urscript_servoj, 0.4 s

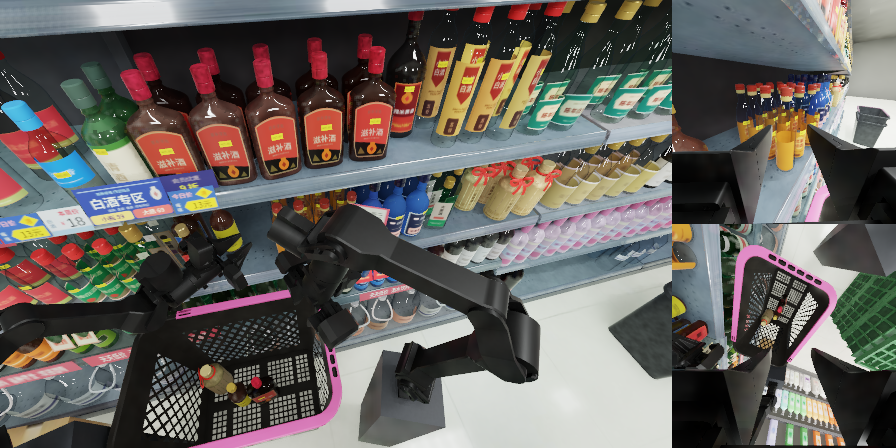R joints -19 74 79 -80 -13 118, 127 -182 226, -2 34 -94, -91 -39 -13, 45. L joints 25 118 63 55 0 0, 358 -52 184, 62 -78 0, -78 -62 1, 40. Camera -104 -198 736, 64 -13 -75, -20 -98 0
servoj([-0.3383, 1.2899, 1.3845, -1.3988, -0.2330, 2.0526]) # right
rq_move(121) # right
servoj([0.4303, 2.0658, 1.1059, 0.9632, 0.0005, -0.0054]) # left
rq_move(136) # left

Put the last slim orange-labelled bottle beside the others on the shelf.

halt
